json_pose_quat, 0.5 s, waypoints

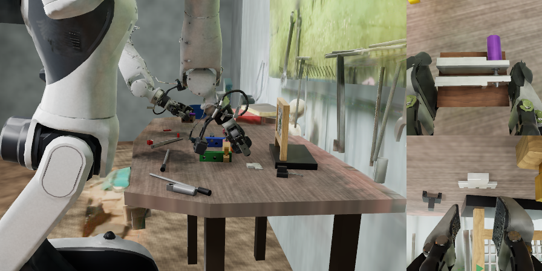R 440 -124 50, 53 -1 -85, 0 100 -1, 35. L 314 458 47, 84 -21 -49, -24 -97 0, 70. Camera 214 -1083 336, 10 97 -24, 99 -11 0
{"right": {"position": [0.440, -0.124, 0.050], "rotation": [0.275, -0.001, 0.961, -0.007], "gripper": 0.035}, "left": {"position": [0.314, 0.458, 0.047], "rotation": [0.061, 0.858, -0.106, 0.499], "gripper": 0.070}}

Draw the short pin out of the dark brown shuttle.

{"right": {"position": [0.444, -0.122, 0.054], "rotation": [0.280, -0.002, 0.960, -0.005], "gripper": 0.036}, "left": {"rotation": [0.061, 0.858, -0.107, 0.499], "gripper": 0.029}}
